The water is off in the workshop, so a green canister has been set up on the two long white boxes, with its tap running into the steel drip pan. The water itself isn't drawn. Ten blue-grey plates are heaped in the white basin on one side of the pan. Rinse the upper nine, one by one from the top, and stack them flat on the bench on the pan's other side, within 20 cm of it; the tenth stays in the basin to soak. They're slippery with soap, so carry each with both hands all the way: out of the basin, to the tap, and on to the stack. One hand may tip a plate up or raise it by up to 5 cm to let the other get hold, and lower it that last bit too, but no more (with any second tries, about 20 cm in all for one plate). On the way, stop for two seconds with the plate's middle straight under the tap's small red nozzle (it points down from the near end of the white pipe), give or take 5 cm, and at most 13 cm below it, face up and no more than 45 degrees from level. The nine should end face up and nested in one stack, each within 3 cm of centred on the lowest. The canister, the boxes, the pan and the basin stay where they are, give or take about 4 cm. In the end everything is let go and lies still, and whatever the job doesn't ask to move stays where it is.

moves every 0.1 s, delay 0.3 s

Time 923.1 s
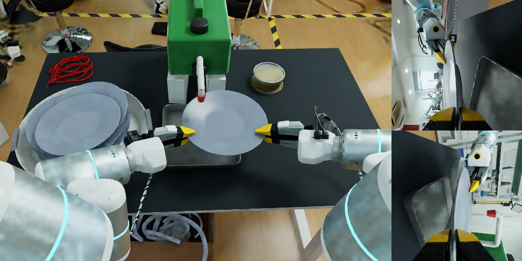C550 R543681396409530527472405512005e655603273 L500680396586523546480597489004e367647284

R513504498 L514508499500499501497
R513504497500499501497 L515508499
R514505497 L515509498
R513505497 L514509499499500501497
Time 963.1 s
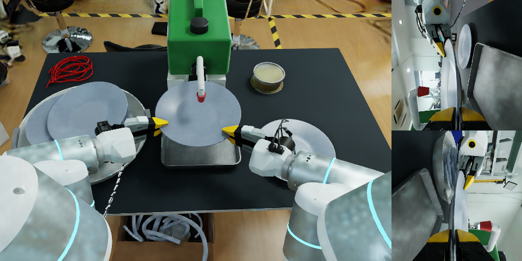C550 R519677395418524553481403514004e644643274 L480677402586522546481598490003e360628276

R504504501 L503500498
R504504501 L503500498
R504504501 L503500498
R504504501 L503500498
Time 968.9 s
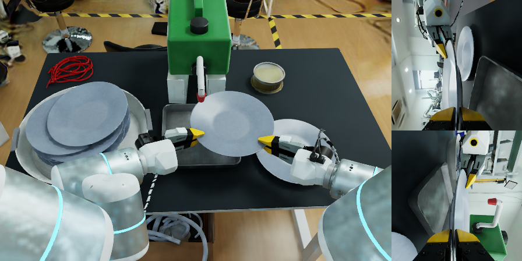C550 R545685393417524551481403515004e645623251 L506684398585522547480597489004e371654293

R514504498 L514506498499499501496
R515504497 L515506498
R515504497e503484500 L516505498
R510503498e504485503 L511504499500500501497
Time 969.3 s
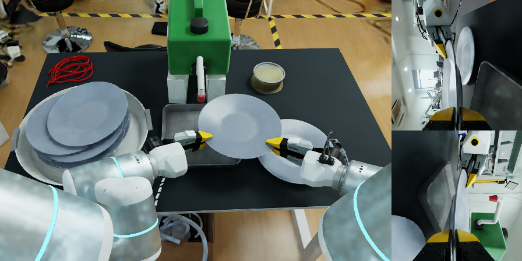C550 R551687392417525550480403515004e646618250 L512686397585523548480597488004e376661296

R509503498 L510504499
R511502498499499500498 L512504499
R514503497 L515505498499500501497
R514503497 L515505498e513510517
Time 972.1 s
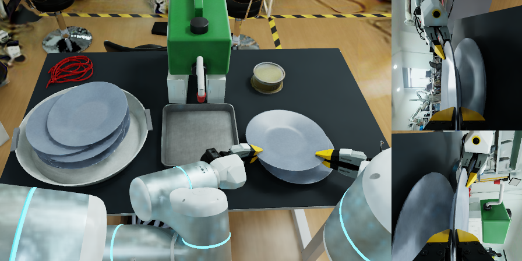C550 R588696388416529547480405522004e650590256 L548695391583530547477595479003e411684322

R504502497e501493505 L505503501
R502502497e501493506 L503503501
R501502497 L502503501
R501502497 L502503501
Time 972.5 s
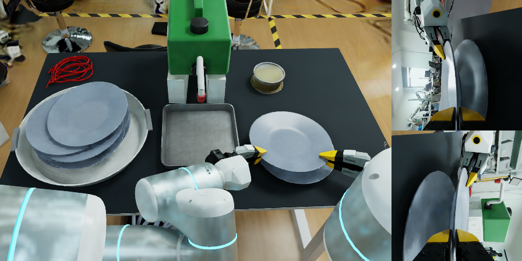C550 R590697388416529546480405523004e650589256 L551696391583531547477595478003e414685322

R502502497 L503503501
R502501497 L503502501
R502501497 L502502501
R502502497499499500498 L502503501
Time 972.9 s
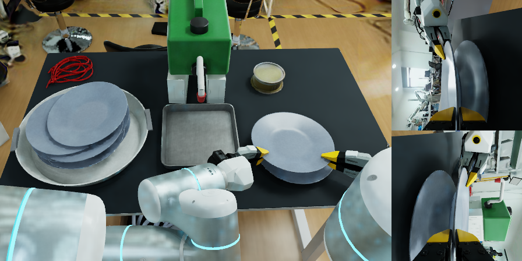C550 R592697388416529547480405523004e650588258 L552697391583531547477595478003e415686322

R502502497 L503503501
R502502497 L503503501
R502502497 L503503501
R502502497 L502503501
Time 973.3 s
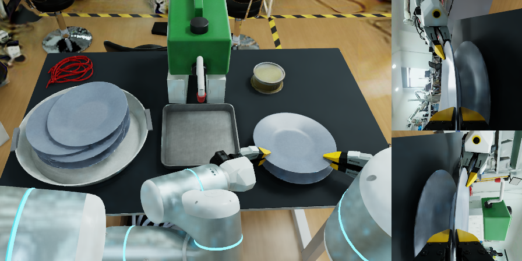C550 R593697387416529546480405523004e650587258 L554697390583531547477595478003e417686323

R501502497 L502503501
R500502497 L500503501
R498501497e501495504 L499502501
R498501497e501495504 L499502501
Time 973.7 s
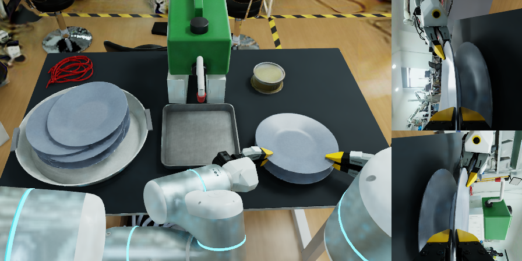C550 R595698387416529546479405523004e650587259 L556697390583531547477595478003e419687323

R497501497 L498502501
R497501498 L498502502
R497501497 L498502502
R497500497 L498502502
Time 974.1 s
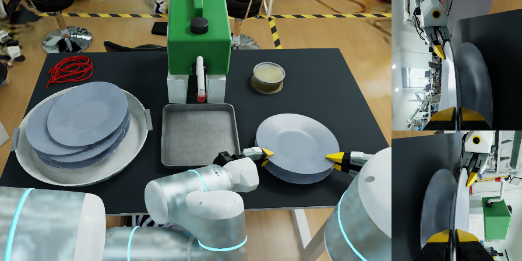C550 R596698387416529546480405523004e651586260 L556698390583531547477595478003e419687323

R497500498 L498502502
R497500498 L498501502
R497500497 L498501501
R497500497 L498501501
R497500497 L499501501
R497500498 L499501501
R497503497495499493522 L499503501495500508521
R497505497491498486522 L498505501491501515521
R495500499491496484515 L505490504494504516515
R490500499491495484500 L506489504494504516500
R490501497490496484500 L503491504493504517500
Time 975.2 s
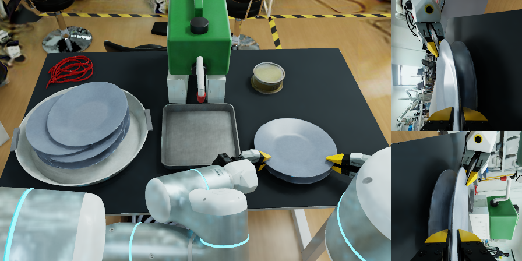C550 R597700386419538545473408529016e651582262 L554702389579541545470591470014e422685329

R490500497490496484500 L502491504493504517500
R493498494493496490500 L495489503497502511500
R497497490496497495500 L490488502500501506500
R503498488496499497500 L486496494499501505500
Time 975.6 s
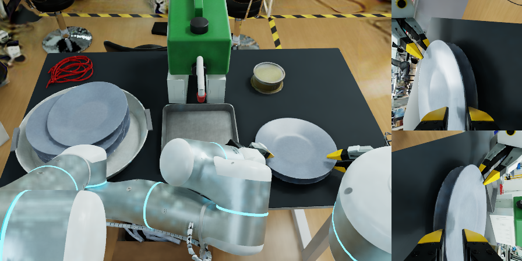C550 R598701387430562536451422540024e649567271 L555702388569564534449576459023e434673354

R506498489497499496500 L486496494498500504500
R506497491497498496500 L486495494498500504500
R506498490497499496500 L485496495498500504500
R506498490497499496500 L485496495498500504500
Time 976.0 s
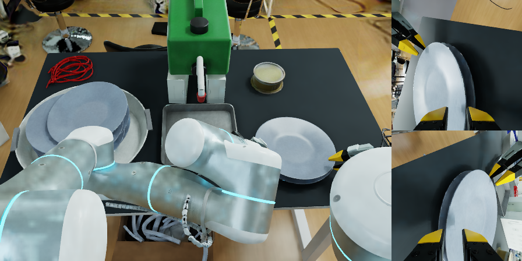C550 R599701384435570530444429543024e647559277 L552700388563571531442570459024e438667361

R503499491498499497500 L488497496498500503500
R501497493 L491496498500500500500
R500496493 L491498499501500499500
R493494497502500505500 L488499499503500496500
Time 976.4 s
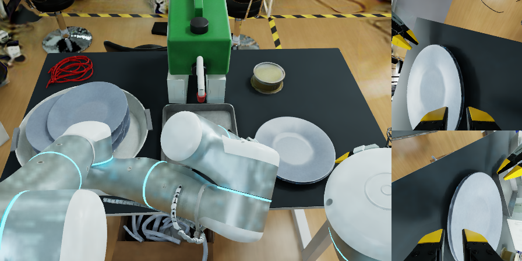C550 R604699381440575527438435545024e644552278 L546698385559575529438565457024e437665363

R487494500504501509500 L486499499504499492500
R485494502505502510500 L482503496503499492500
R488493503505501508500 L482504496502499493500
R487493504506501509500 L482503497503498492500
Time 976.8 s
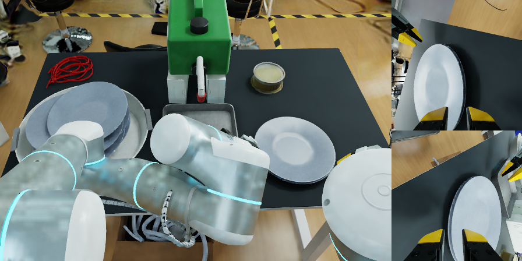C550 R603698379438573527440433543024e643551276 L543695386563570532442571460024e431664361

R486493505506501509500 L482503498503498492500
R486494504505502510500 L480507496502498492500
R488494504505501509500 L481506498502498493500
R488495504505501508500 L480507497502498494500
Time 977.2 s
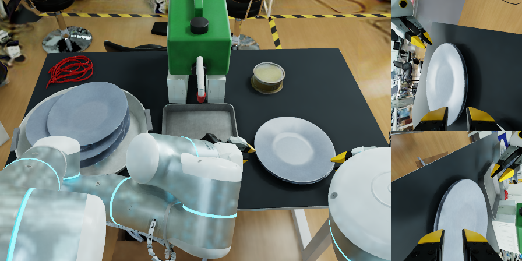C550 R597696380430563533449423539024e645558268 L539693386571559538451580466024e417668352

R488495504505502507500 L480505498502498494500
R485494503505501508500 L478506498501497494500
R484494503505501509500 L478506500501497493500
R487495504504501507500 L480506500501498494500
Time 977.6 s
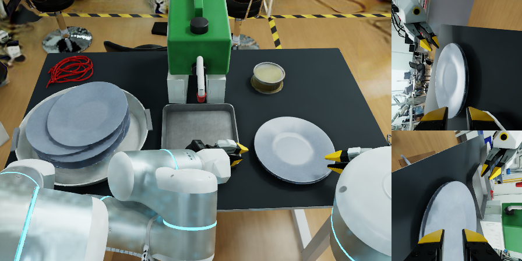C550 R593694382424552538459416534024e647566263 L534691386577548541461587472024e404671337

R489497503503501504500 L477508500500497498500
R487496504 L478505501
R484495504501500502500 L481501500499499499500e479486487
R482494504501500503500 L482499501e478483489
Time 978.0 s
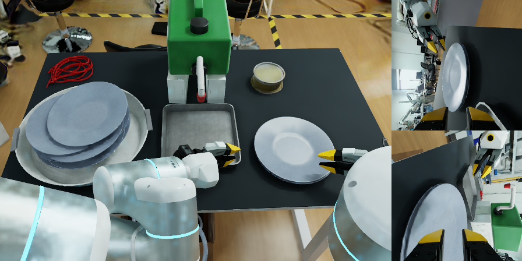C550 R587693383420543542468410530024e648573259 L528691386581539544469592475024e393671322

R483495503 L480502501
R482495503502499502500 L482500501
R482495503502499502500 L481499501500499499500
R483496503 L482499501
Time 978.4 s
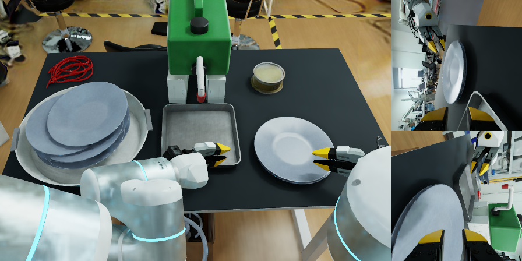C550 R583692384419541543470409529024e649576259 L522690386581538544470592475024e385667316

R487496502 L484503502
R486495503501499501500 L485501502
R484496503 L484500501
R480495503502499501500 L481500501
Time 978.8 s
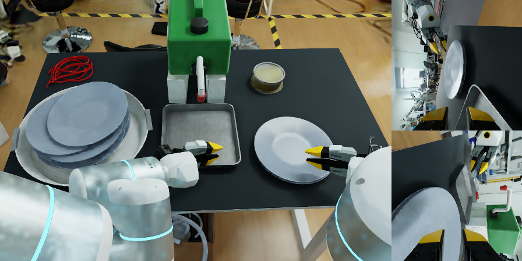C550 R578692385419539543471408528024e649579259 L516689386582537545472593475024e379662311

R479495503 L481500501e482478488
R480495504e503507507 L481499502e482477487
R480494504e504506508 L481503501500500501500
R479494504 L481501501
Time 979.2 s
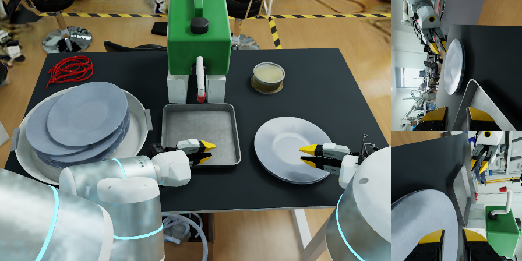C550 R574691386419538544471408527024e650582260 L511687386582536545472593475024e374656307

R479495503502499501500 L479500502
R480495503 L480500502
R481495503 L481499502
R481494504502499501500 L480499502500499500500
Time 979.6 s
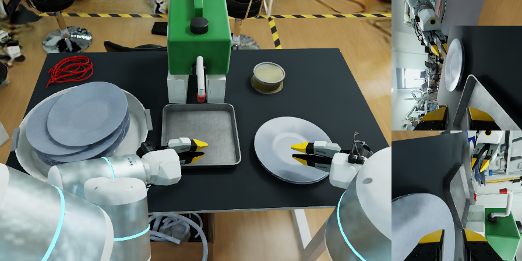C550 R568690388419538544471408526024e651585262 L506686386582536544472593476024e369649302

R480494503 L480499502e487477477
R480495503502499501500 L478501503
R480494503 L477508501499499502500
R480494503502498501500 L478505502
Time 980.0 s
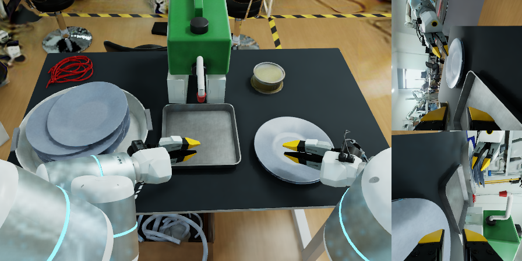C550 R562690389419537545471407525024e652589263 L501683387583534544473594477024e364642297

R481494503 L478501503500499500500
R482495504502499501500 L479500503e494482474
R481494504e501520503 L477501503
R480494503503499501500 L475504503
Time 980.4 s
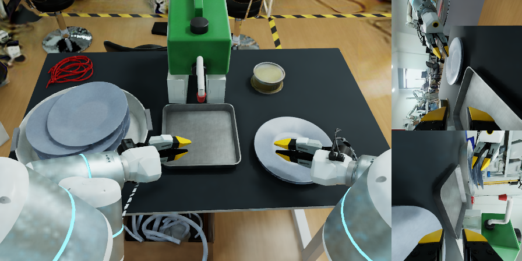C550 R556689390418536545471407523024e653595265 L495683387583535543473594477024e361633289

R482495503503499501500 L477502503500498500500
R482495503 L478500503
R481494504502499500500 L477501504
R480493504503499501500 L476501504
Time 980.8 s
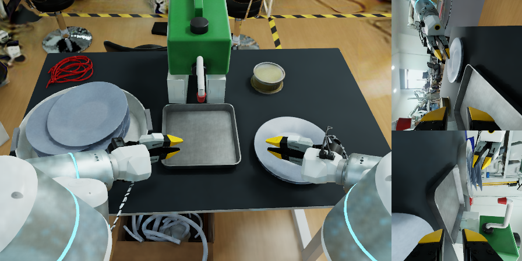C550 R551688391418535545471406521024e654601266 L490682387584534543474594478024e359627282

R480494503503499501500 L478500503500499500500
R482495503 L478500503
R481494503502498501500 L476501504
R481493503503498502500 L477500504500499501500
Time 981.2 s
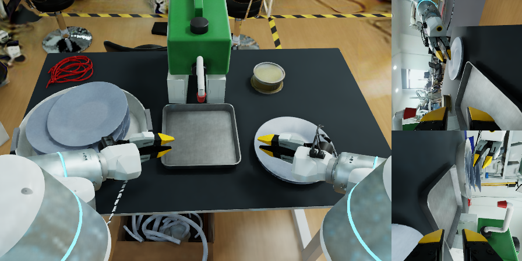C550 R545688393418534546472406518024e654608269 L483680387584532543475594478024e358621274

R482495503503499501500e497521504 L478500503e504489476
R483496503 L477500504501499501500e505492475
R483497502502499501500 L473504505
R483496502 L473503504
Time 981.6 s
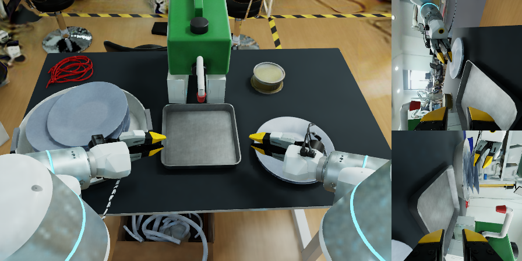C550 R539686394417532546472405515024e653615272 L478679387585531542476595479024e358615268

R483497503502499501500 L477500503500498500500
R482496503503499501500e496521506 L478500503
R482496502503499501500 L477500504
R484498502 L476500504500499500500
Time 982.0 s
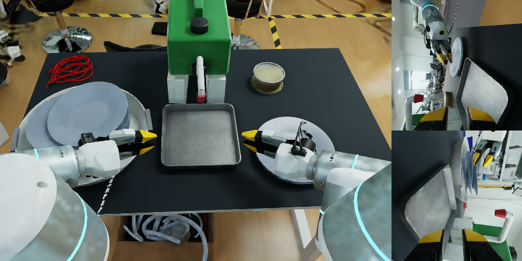C550 R533686395417530547472405513024e652622275 L472678387585531542476595480024e360611261

R484498502502499501500 L477500503
R482496503503499501500 L476501504
R483498503 L477500503500499501500
R483497502502499500500 L478499503e505494486
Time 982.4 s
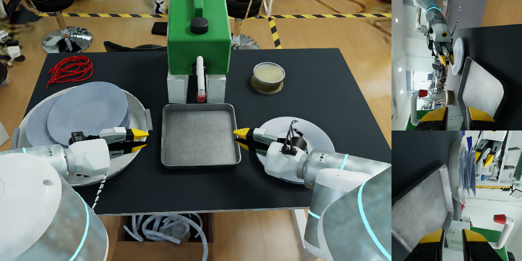C550 R527685397416528547473404510024e651629278 L466676388586529542477595481024e361607256

R483496502502498501500 L476500504501499500500e505495486
R483497502502498501500 L475501504
R484497503 L475502504
R483497503502499500500 L477500503
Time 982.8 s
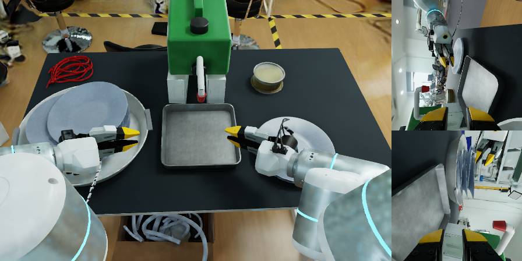C550 R522684398416527548473404507024e649636282 L461675388587529541477595481024e362603253

R482496502503499500500e491519509 L478500503
R482497502e491519508 L478500503500499500500
R484500502502499500500 L478500503
R485500502 L476501504
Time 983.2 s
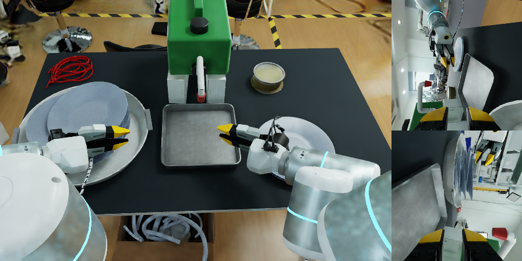C550 R516683400416525547473404504024e647642287 L454674388587527542478596482024e363601249

R484498502502499500500 L477501504501499501500
R482496502 L477501503
R483497503 L477501503e500488500
R483496502502499500500 L476501504500499500500e500487502
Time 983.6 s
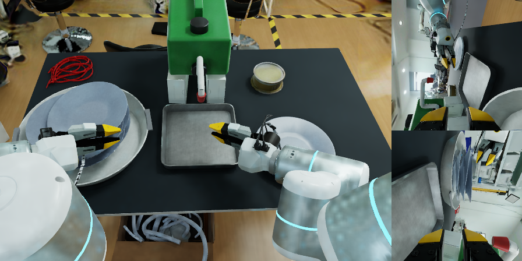C550 R510683401415525547473404502024e643648290 L448674389587526541479596483024e364598247

R483496502 L479502503
R483497502502499499500 L479503503
R483497502 L479501503
R482496502 L478501504500499500500
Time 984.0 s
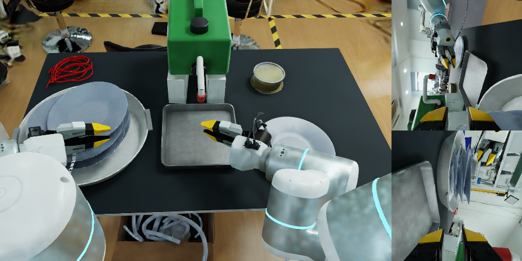C550 R505682402415524548473404500024e640653296 L442673389588525541480597484024e364595247

R482496502501499500500 L478501504
R483496502 L477502504e499490503
R483497502501499499500 L478502503501499501500e499489504
R483497502 L479503502
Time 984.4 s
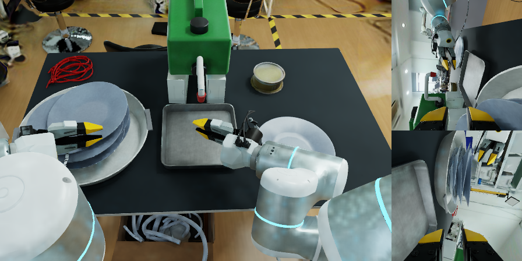C550 R499681403416524548472404499024e637657303 L436673390588524540481597484024e364593247

R482496502501499499500 L481504502
R482496502 L479504503500499500500
R482496502501499499500 L479503504
R482497502 L478503504
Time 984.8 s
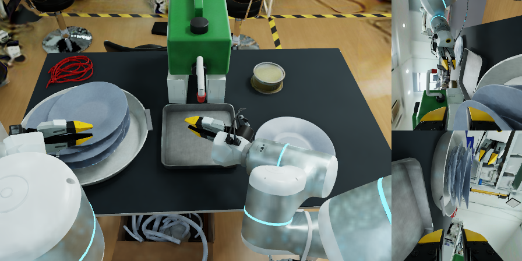C550 R493681405416525548470405498024e633660311 L430672391588524541481597485024e364590248

R483497502501499499500 L479502504500500500500e498493507
R483497502 L479502504e498492508
R483497502501499499500 L479504504
R483497502 L481504503
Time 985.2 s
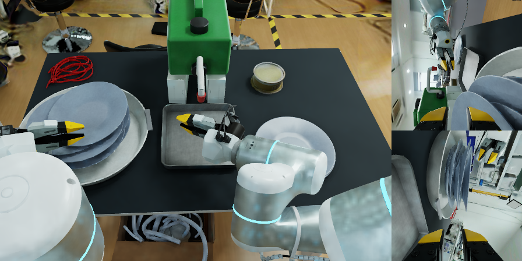C550 R488680406416526548468405496024e628663319 L424673391588523541482597486024e364590249

R483497502500500499500 L480503503
R483497502 L479503503
R481496501501499499500 L478502504
R483497502 L478502504
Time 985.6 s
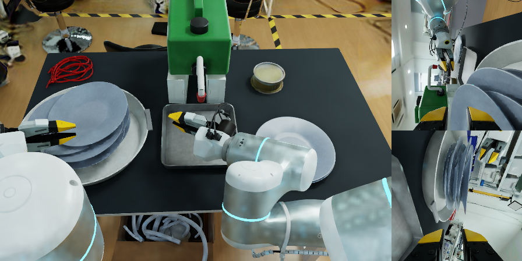C550 R482680407417527548467406496024e623664326 L418673392589522540482597485024e363588251

R483497502 L479502504500499500500
R483497502500499499500 L479502504
R484498502 L479502504
R482495502e483506512 L479502504
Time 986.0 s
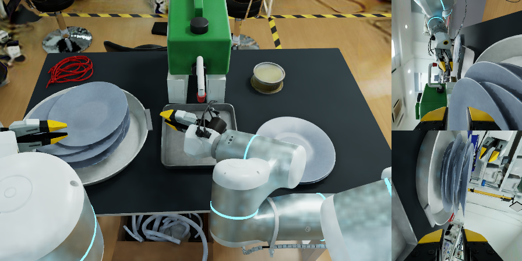C550 R476679409417528549465406495024e616666334 L412674393589522540482597485024e363588252

R483497502e482508508 L480502504
R484495502 L480502504
R486497502 L481502504
R487498502 L482502504
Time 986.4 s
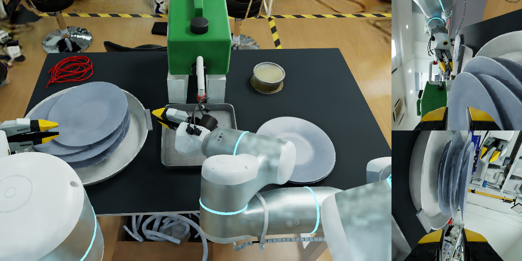C550 R470678410418530548464407495024e610667340 L406674393589522540483597485024e362588253

R488498502 L484502503
R489498501 L486502503501500500500
R491498500 L488501503
R492498500 L488502503
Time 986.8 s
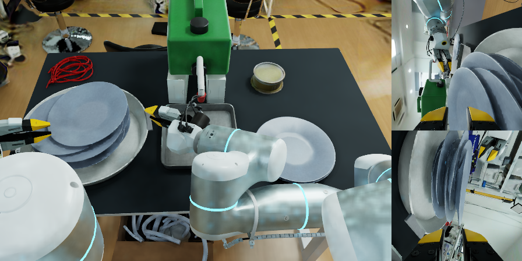C550 R465677411417529548464407495024e605669343 L401674394589522540483597485024e362588255

R492498501 L488501503
R492498501 L489501503
R493499501 L490501503
R493499500 L491500502
